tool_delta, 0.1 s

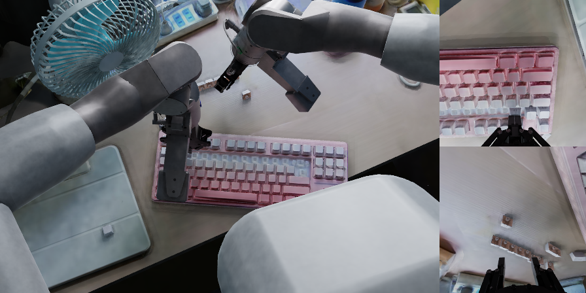R 15 920 519, -25 95 18, -60 -1 -80, 38. L -59 942 382, 0 100 1, -100 0 9, 0. Camera 986, 0 93 38, 100 0 0

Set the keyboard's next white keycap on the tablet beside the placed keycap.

R500500500500500500499 L502490502500501500500
